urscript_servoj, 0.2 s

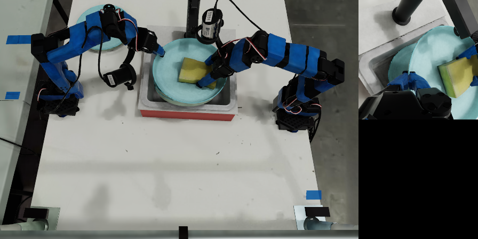R joints 13 -17 8 63 92, 36 -65 151, 10 60 -80, 98 -18 0, 43. L joints -16 2 -18 70 -39, 74 42 162, 16 -57 -81, -47 -76 45, 3. Camera -279 -17 669, 34 1 -94, 7 -100 1
servoj([0.2325, -0.2999, 0.1363, 1.0932, 1.6126]) # right
rq_move(159) # right
servoj([-0.2873, 0.0352, -0.3066, 1.2221, -0.6725]) # left
rq_move(248) # left

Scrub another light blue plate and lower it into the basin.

servoj([0.3304, -0.2524, 0.1019, 1.0948, 1.6183]) # right
rq_move(163) # right
servoj([-0.2765, 0.0038, -0.2536, 1.1827, -0.6723]) # left
rq_move(255) # left
